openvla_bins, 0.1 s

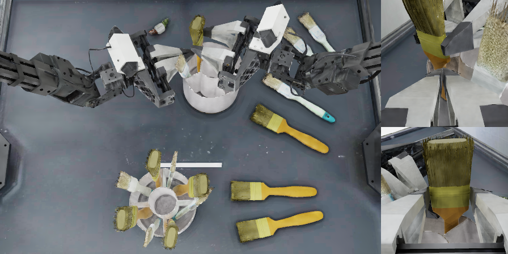R 20 -168 757, -92 -33 22, 39 -83 40, 37. L -12 -140 782, 90 -37 23, 42 87 -26, 0. Camera 822, 0 -28 -96

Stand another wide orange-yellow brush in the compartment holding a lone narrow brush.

128 128 128 129 128 129 203 128 128 128 128 128 128 0
